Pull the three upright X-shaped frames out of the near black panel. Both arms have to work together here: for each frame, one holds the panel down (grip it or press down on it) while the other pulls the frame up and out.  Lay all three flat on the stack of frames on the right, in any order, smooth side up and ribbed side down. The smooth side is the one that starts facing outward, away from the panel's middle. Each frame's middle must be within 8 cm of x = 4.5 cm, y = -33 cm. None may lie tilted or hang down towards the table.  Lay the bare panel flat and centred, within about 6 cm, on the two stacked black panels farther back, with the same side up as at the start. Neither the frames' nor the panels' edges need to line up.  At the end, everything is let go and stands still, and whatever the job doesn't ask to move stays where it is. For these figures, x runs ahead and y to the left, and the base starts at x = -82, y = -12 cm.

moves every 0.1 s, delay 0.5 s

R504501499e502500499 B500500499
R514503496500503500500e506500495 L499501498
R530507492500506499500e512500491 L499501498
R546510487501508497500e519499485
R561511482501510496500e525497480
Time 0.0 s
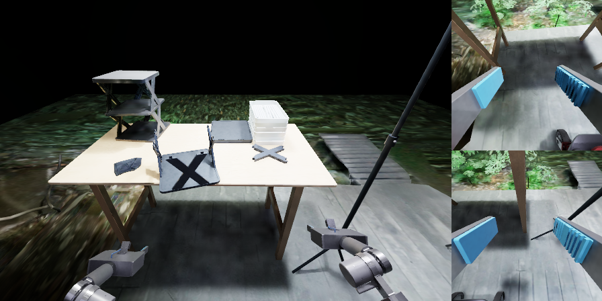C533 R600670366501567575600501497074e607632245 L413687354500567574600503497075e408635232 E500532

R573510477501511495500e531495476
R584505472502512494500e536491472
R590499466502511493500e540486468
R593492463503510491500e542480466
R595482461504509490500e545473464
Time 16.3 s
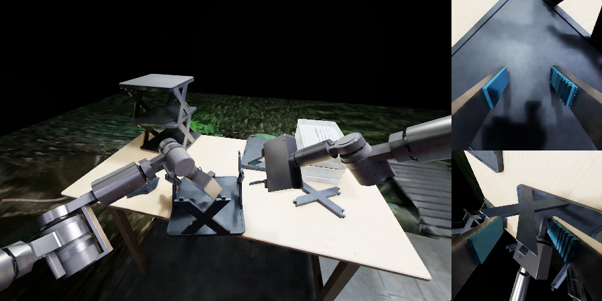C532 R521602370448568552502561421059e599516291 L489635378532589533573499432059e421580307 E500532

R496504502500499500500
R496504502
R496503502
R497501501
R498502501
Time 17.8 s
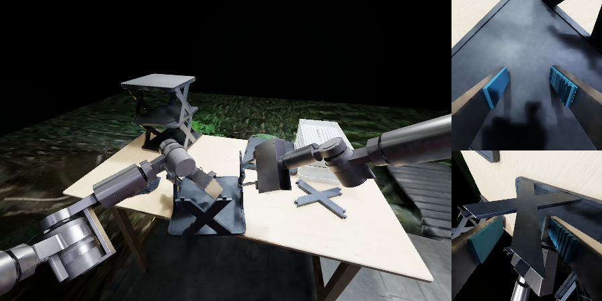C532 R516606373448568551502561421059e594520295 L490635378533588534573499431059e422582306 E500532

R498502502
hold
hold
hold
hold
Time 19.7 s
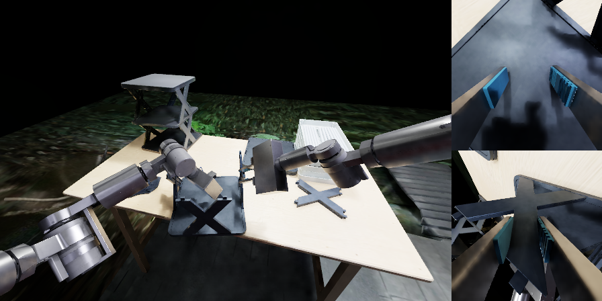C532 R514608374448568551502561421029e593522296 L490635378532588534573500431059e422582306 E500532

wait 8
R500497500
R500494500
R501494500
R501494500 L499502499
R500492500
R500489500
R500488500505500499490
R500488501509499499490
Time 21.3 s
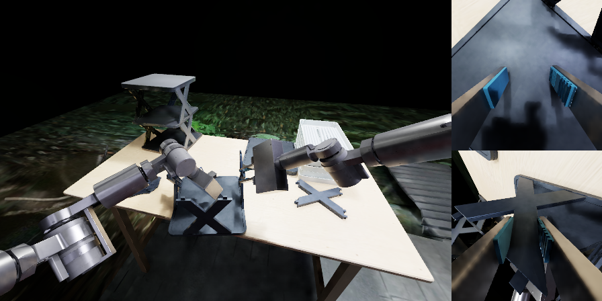C532 R515607374448568551503561421029e592520295 L490635378533588534573499431059e422582306 E500532

R500488500513498500490
R501489500516498499490
R503491500516498499490
R502489501516497499490
R501489500516497499490
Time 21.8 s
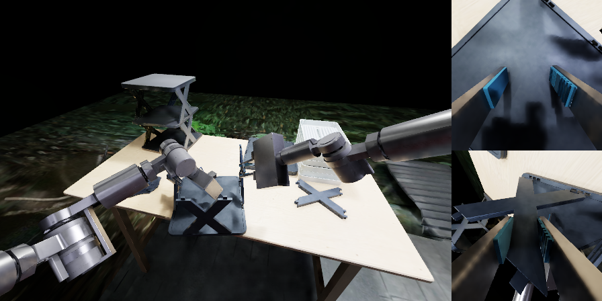C532 R514601374448565556504567425029e596520294 L490635378533588534573499431059e422582306 E500532

R501489500517498499490
R501494500509499500490
hold
hold
hold
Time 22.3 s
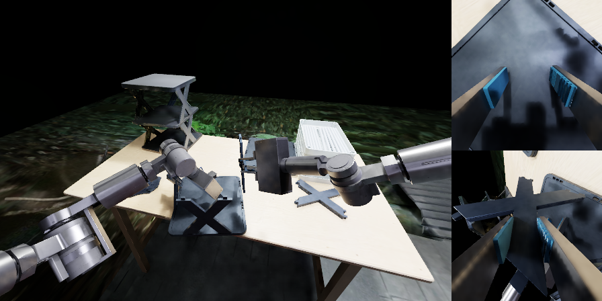C532 R515594374446546570509586450029e610531298 L490635378533588534573499431059e422582306 E500532

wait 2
R504502501502499497490e500499499
R517509504507497489490e504496497
R534516507514495479490e508493494
R550523508518492471490e513491491
R562528507520489464490e516489488
R571530504520487459490e518489486
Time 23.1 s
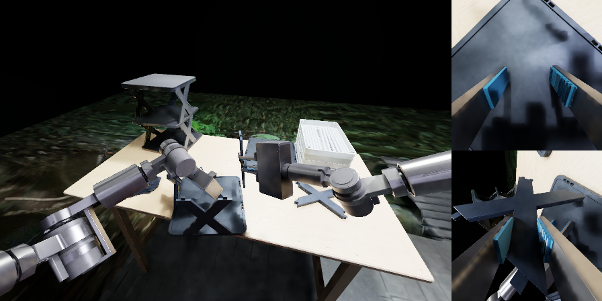C532 R515594374446541573511590458029e614535299 L490635378533588534573499431059e422582306 E500532

R578534498518486457490e520489484
R581534491515485458490e520490483
R578532485512484460490e520491483
R571530481508484464490e517492484
R562527479505487470490e515494486
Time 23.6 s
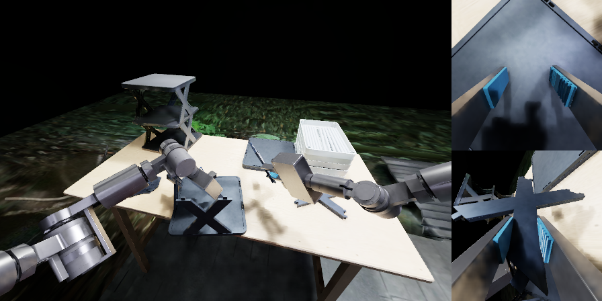C532 R543607376457545579567574494029e620531294 L490635378533588534573499431059e422582306 E500532

R547519482503490478490e512497489
R527510489501495488490e507498493
R510504496500498495490e502499498
R502501500
hold
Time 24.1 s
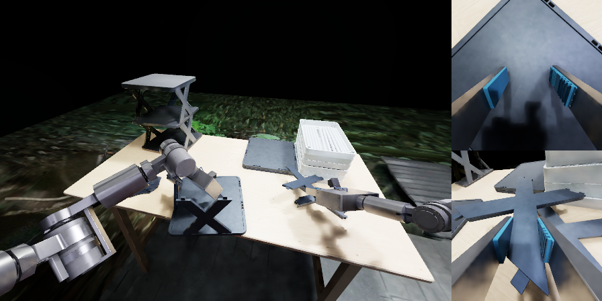C532 R583624368471555578595510529029e628527286 L490635378533588534573499431059e422582306 E500532

hold
hold
hold
hold
hold
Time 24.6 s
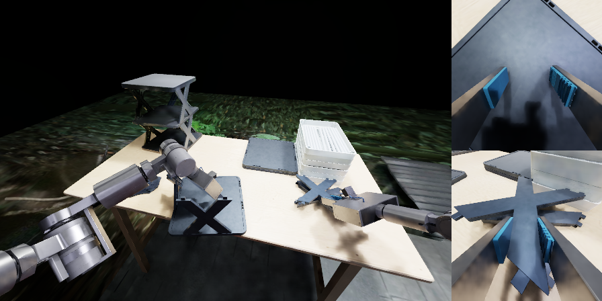C532 R590627365473558577594499534029e631527284 L490635378533588534573499431059e422582306 E500532

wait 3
R501501500503501501490
R502502501505501502490
R503503501504501502490
R502503501504501502490
R502502501503501502490
R501503500
R500504500
R500504500
R500503500
R500503500
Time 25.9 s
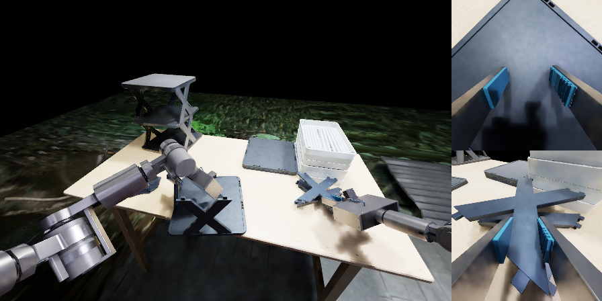C532 R591628365473551582595500532029e632531286 L490635378533588534573499431059e422582306 E500532

R500503500
R500504500
R500503500
hold
hold
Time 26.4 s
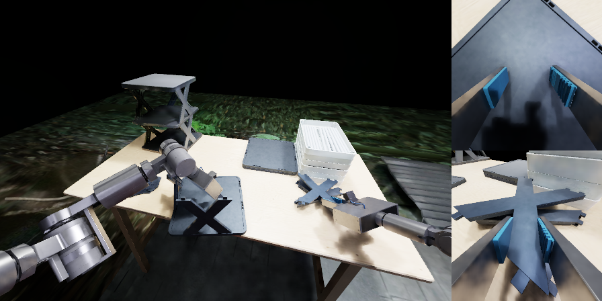C532 R591630365473550582595500532029e632533287 L490635378533588534573499431059e422582306 E500532

hold
hold
hold
hold
hold
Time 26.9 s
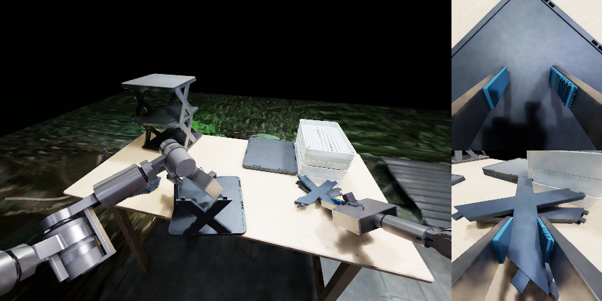C532 R591631365473550582595500532029e632534287 L490635378533588534573499431059e422582306 E500532

R500500500501500500530
R500500501501500500530
R500500500500500500519
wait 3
R501495499
R502491497
R502489496
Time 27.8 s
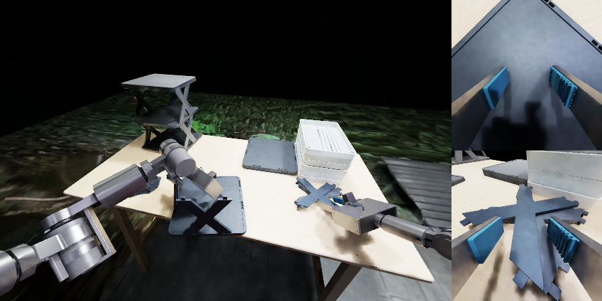C532 R591631366473550582595500531058e632533287 L490635378533588534573499431059e422582306 E500532

R502489496
R501489497499498501500
R501489497497496503500
R501489499495495506500
R500488500494493508500
R499492500497495504500
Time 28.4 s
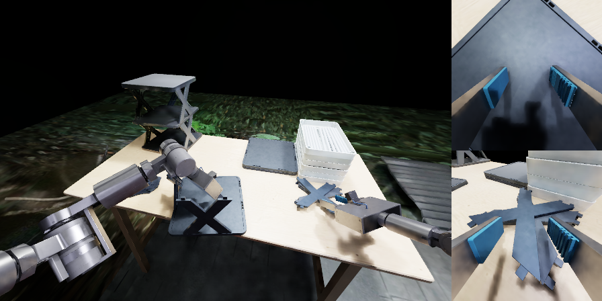C532 R592627364473550582595500531058e634531284 L490635378533588534573499431059e422582306 E500532

R500498500
hold
hold
hold
hold
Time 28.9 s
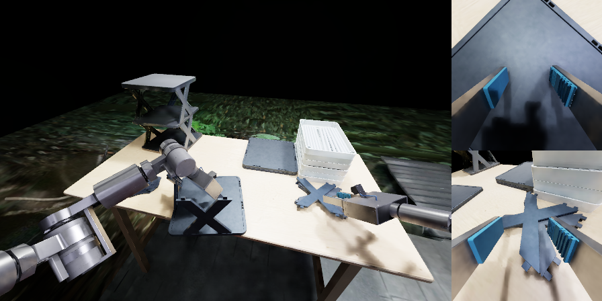C532 R592621363461553576591512539058e640528277 L490635378533588534573499431059e422582306 E500532

R490497499501496498500e497498502
R463489496504485491500e488491506
R432479491509472482500e476482511
R410473482515461474500e464474513
R400471471521452467500e452468512
R400473461527448462500e443464506
R408476455533446459500e438463499
R420482454536447459500e435466492
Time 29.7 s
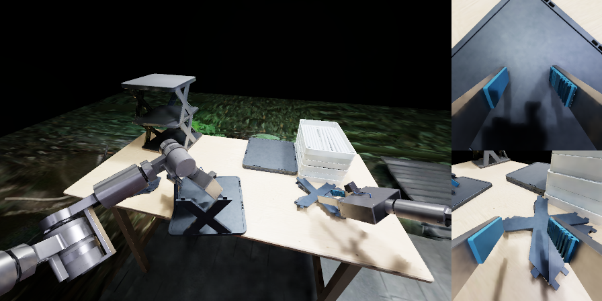C532 R577618361452554569581496559058e634523278 L490635378533588534573499431059e422582306 E500532

R433485458538450460500e436470485
R443489462536455465500e441476481
R453491468533461472500e452484481
R466494476525472480500e466491485
R480496487514484489500e480495489
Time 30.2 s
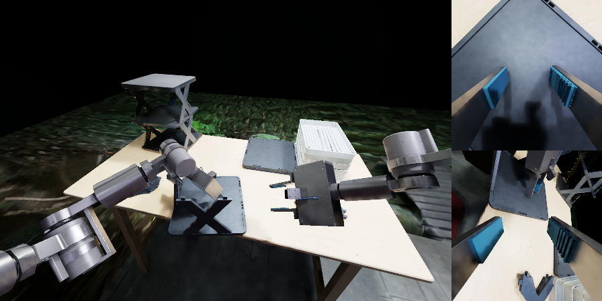C532 R527605341441566546476431568058e607507280 L490635378533588534573499431059e422582306 E500532

R493499494505494496500e492498495
hold
hold
hold
hold
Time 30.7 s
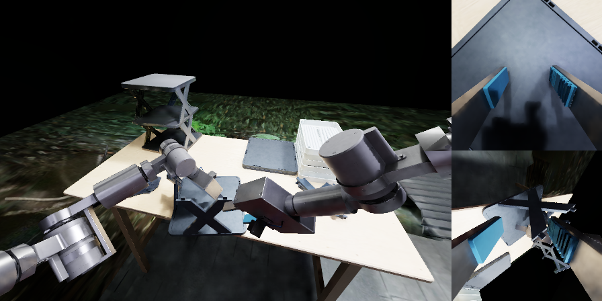C532 R506601327445570546421439498058e584498273 L490635378533588534573499431058e422582306 E500532

R496502504
R492504507500501500500
R491505508
R491506507
R491505507500501500500
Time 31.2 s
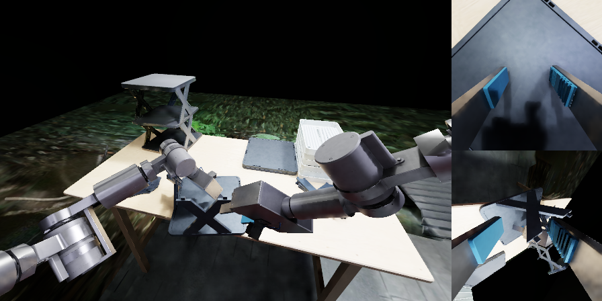C532 R506600327445569547421439497058e581498272 L490635378533588534573499431058e422582306 E500532

R492505507
R495503504
R495503503
R494503504501501500500
R494503505
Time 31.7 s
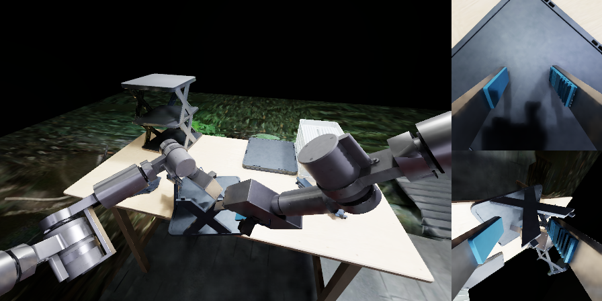C532 R501602331446569548420439497058e577500273 L490635378533588534573499431058e422582306 E500532

R497502503
R497503502
R496503503
R496503503
R497503503
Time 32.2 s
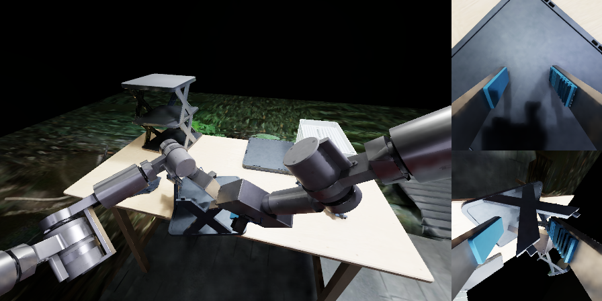C532 R498604334446569549420440497058e573502275 L490635378533588534573499431058e422582306 E500532

R498502501
R498502501e495500498
R498502502
R498502502
R498503502
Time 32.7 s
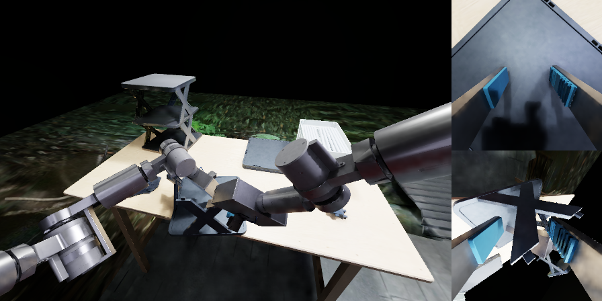C532 R496605336446569549420440497058e571503276 L490635378533588534573499431058e422582306 E500532

R498503502
R498502501
R498502501
R498502502
R498503502
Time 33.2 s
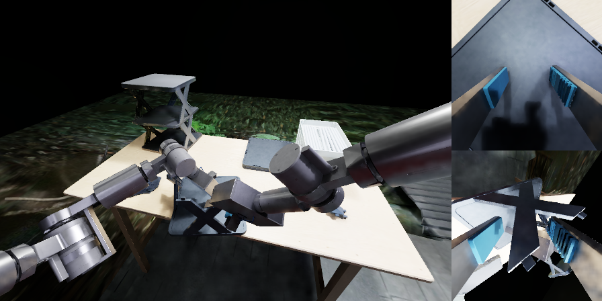C532 R495607336446569549421439498058e569504276 L490635378533588534573499431058e422582306 E500532

R498503501
R498503501
R498502502
hold
hold
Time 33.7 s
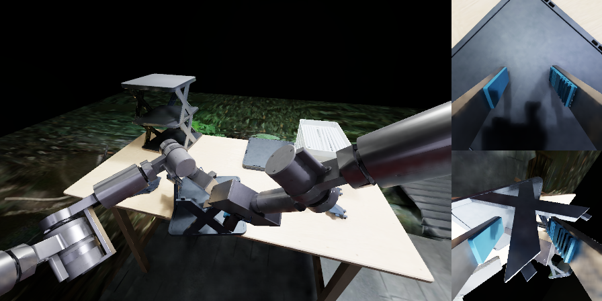C532 R494608337446569549421439498058e568505277 L490635378533588534573499431058e422582306 E500532

hold
hold
hold
hold
hold
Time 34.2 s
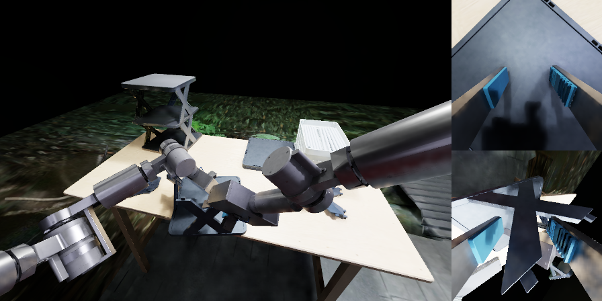C532 R493609338446569549421439498058e567506278 L490635378533588534573499431058e422582306 E500532

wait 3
R500500500500501500460e496499497
R500500500500501500460e496499497
R500500500500500499464
R500500500500500499471
R500500500500500500472e502500502
R500500500500500500472e503501503
R500497500
R500494500
R500493500
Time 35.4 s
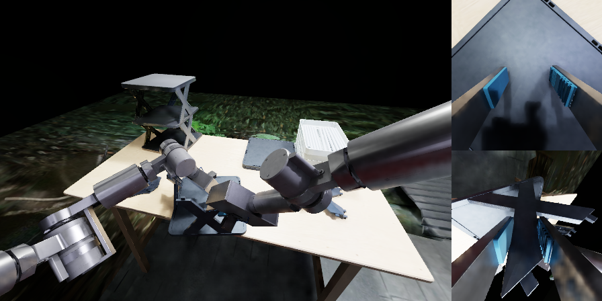C532 R493609338447569549420440499029e565506277 L490635378533588534573500431058e422582306 E500532

R499493500
R499490500 L499499500
R499488500 L499497500
R500490498500500502490 L498494499500498500500
R501491496500499503490 L499489500500497499500
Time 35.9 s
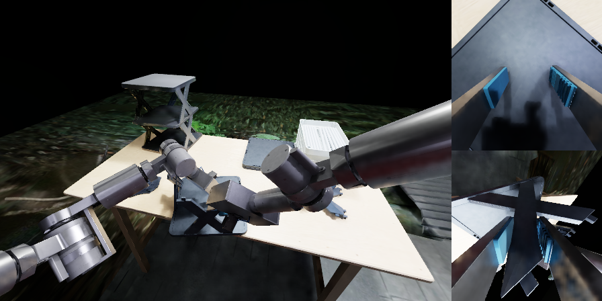C532 R494608338448570549419441497029e565505275 L490635378533588534573499431058e422582306 E500532

R502492495499499504490 L500487501501495498500
R503493494499499504490 L500487501502492497500
R503494495500498504490 L499488501502491497500
R503494495500498503490 L499489501501491497500
R502496497e510500503 L500493501501495498500
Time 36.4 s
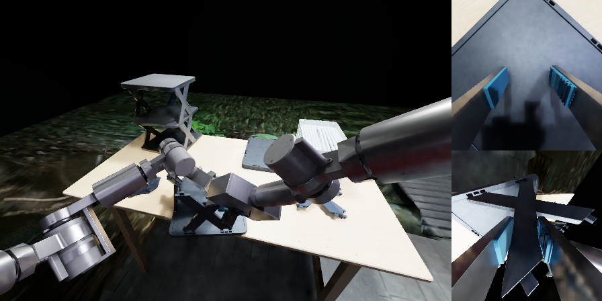C532 R494602337446568549421439496029e567502272 L489634378532589533574499433058e422582306 E500532

R502496497499500502490 L500493501501496499500
R502496496499499503490 L500491501501494498500
R502497497 L500492501501494498500
R502497497500500502490 L500493501501495498500
R502497496 L500493500501495498500
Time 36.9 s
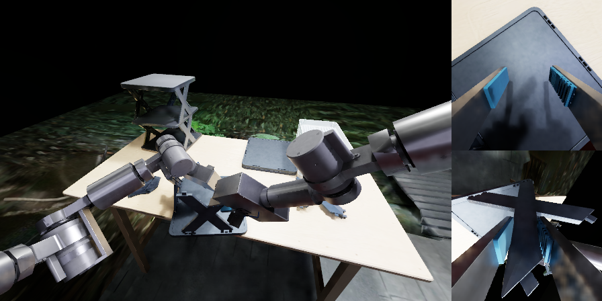C532 R495600334441566547423436493029e579503278 L489627378532586541583496444058e421582306 E500532

R503498497499500502490e509501503 L499494500501495498500
R502497498 L500495501501496499500
R502498498500499501490 L500495501500497499500
R502499498e512504506 L500494500500497499500
R502498498499500501490 L500495500501497499500
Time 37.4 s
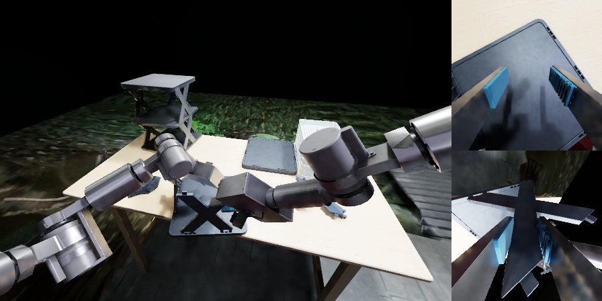C532 R496598332437563546426433491029e585504281 L489623379530584545588493454058e421583306 E500532

R502499498 L500496501501497499500
R502499498499500501490 L500497501500497499500
R501499498 L500496500500498499500
R501500499 L500497500
R502500498499500501490e508504504 L500498500501498499500
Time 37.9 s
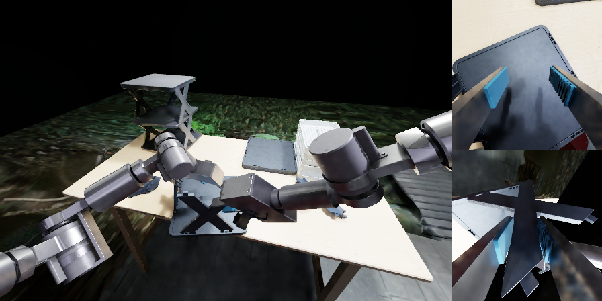C532 R497596331435561545428432488029e589505282 L489620379529583548591492460058e421583306 E500532

R502499498e510505505 L500497500501497499500
R502499499499500501490 L500496501501497499500
R501499498 L499496501
R502500498499500501490 L500496500500498499500
R502499498 L500496500500497499500
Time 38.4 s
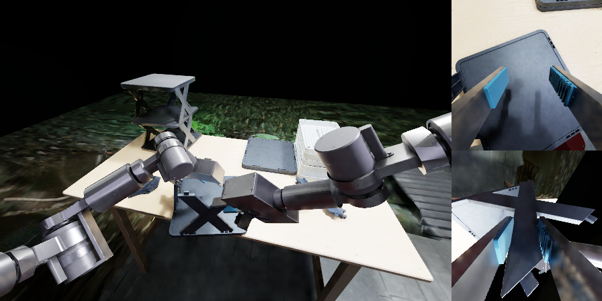C532 R497596330434561544429431488029e592506283 L489618379528582550593490463058e421583306 E500532

R502499499 L500496501501497499500
R501500499499500501490 L500497501
Re505504504
hold
hold
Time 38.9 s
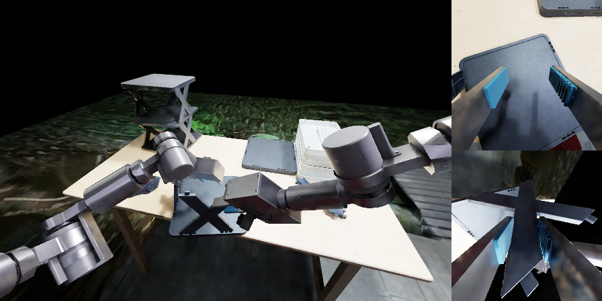C532 R498595329432560543430430487029e596507284 L488617379527581552594489468058e421584306 E500532

hold
hold
hold
hold
R504504501497502501490e502501501
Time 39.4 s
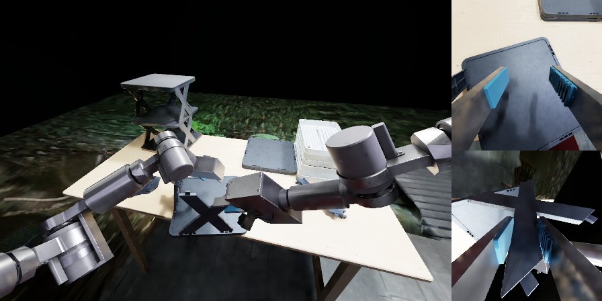C532 R498595329432559543431429487029e597508285 L488616379527581553594489469058e422583306 E500532

R513512504490507503490e507504503
R524522508481513506490e515508505
R534528510473519510490e521512507
R542532513467524515490e527515507
R546531518464529520490e530519506
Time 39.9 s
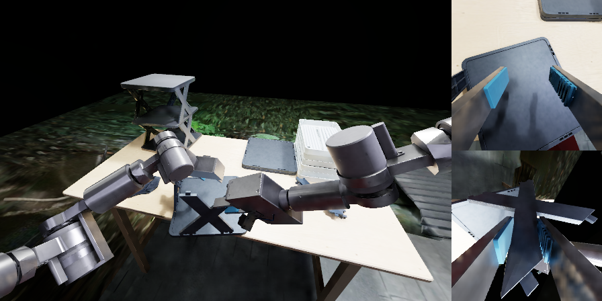C532 R499595329432559543431429489029e599509285 L488616379527581553594489469058e422583306 E500532

R551527525463535524490e534522505
R557523531466537526490e535524503
R566520539470540528490e535524500
R576518544475542529490e534525497
R586517544481541527490e532524494
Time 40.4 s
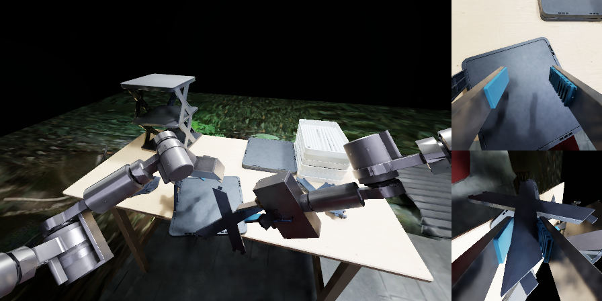C532 R518610335432564536458426552029e610515288 L488616379527581553594489469058e422583306 E500532

R592516540486538524490e529522492
R591515531491534520490e525519492
R582512522496529515490e520516492
R565508514498522510490e515511493
R539505506499512505490e508506495
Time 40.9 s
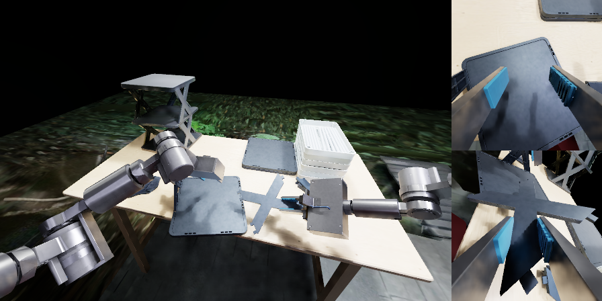C532 R555620355435549558546466582029e627527287 L488616379527581553594489469058e422583306 E500532

R513502502500504502490e503502499
R502500500
hold
hold
hold
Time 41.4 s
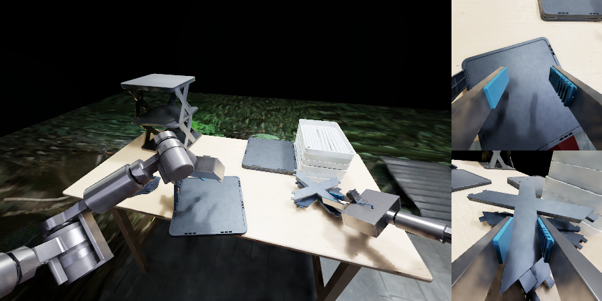C532 R593626365456541580584489553029e637535284 L488616379527581553594489469058e422583306 E500532

R501500501497500500490 L500498500500499500500
R501500501494499501490 L500496500500497499500
R501500501494499501490 L500495500500497499500
R501501501495499500490 L500496500501498499500
R501501501495499501490 L500496501501498499500
R500500501497499501490 L500498501
R500501501498499500490
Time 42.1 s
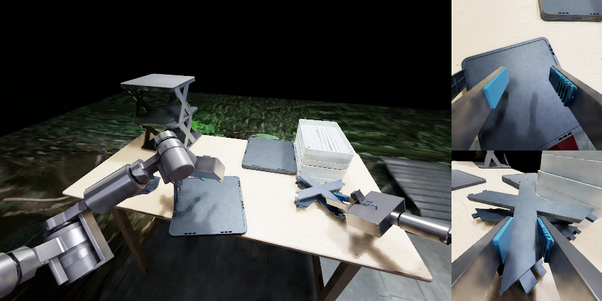C532 R593626365455544578585493553029e637534283 L488615379526580553595488471058e422583306 E500532

R500503500
R500504500498500500490
R501503501497500500490
R500502501
R500503500
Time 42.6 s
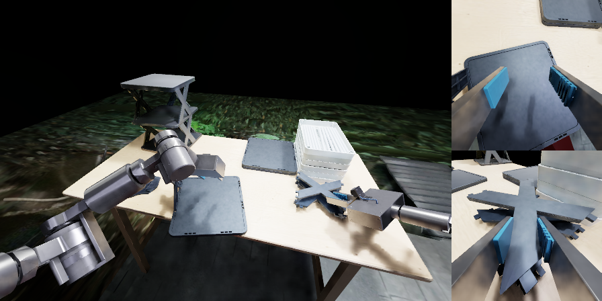C532 R594627366453549574584499554029e635532284 L489614379526580555596487474058e423583306 E500532

R500504500
R500504500
R500502500
hold
hold
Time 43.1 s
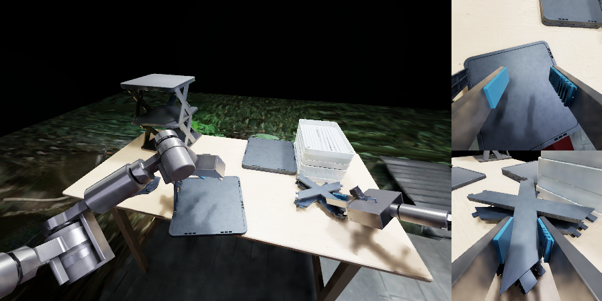C532 R594628366453551572584500554029e634531285 L488614379526580555596487474058e423583306 E500532

hold
hold
R500500500500500500530
R500500500500500500530
R500500500500500500519
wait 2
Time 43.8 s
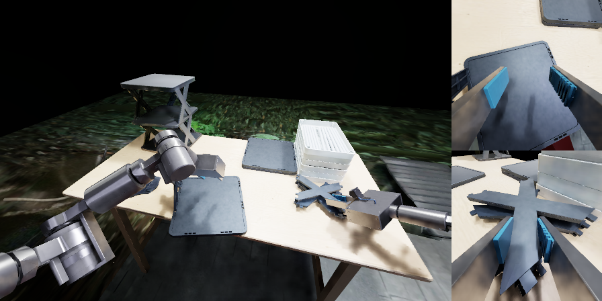C532 R594629366453551572584500554029e634532285 L488614379526580555596487474058e423583306 E500532

hold
R501495498 L500494500501496498500
R502490496 L500489501501492497500
R503489496 L500488501501492497500
R503489496501500501500 L500487500502492497500
